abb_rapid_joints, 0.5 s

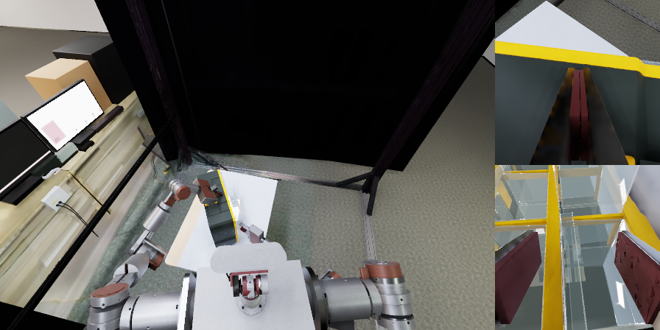R joints 114 -98 -121 -30 151 34 -57, 529 32 92, 67 74 -9, -10 -3 -99, 47. L joints -127 -80 128 -92 -50 73 24, 624 144 330, 27 -64 -72, -92 -39 0, 0. Camera -121 0 1387, 67 -2 -74, -6 -100 -3
T_ROB_R: MoveAbsJ [114.2,-98.2,-121.3,-30.2,150.5,34.5,-57.3], vmax, fine, tool0;
T_ROB_R: g_MoveTo 46.8;
T_ROB_L: MoveAbsJ [-126.6,-79.7,128.5,-92.0,-49.6,73.3,23.6], vmax, fine, tool0;
T_ROB_L: g_MoveTo 0.0;

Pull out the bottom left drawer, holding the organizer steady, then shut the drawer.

T_ROB_R: MoveAbsJ [114.9,-101.6,-116.2,-26.3,146.8,35.7,-59.3], vmax, fine, tool0;
T_ROB_R: g_MoveTo 40.5;
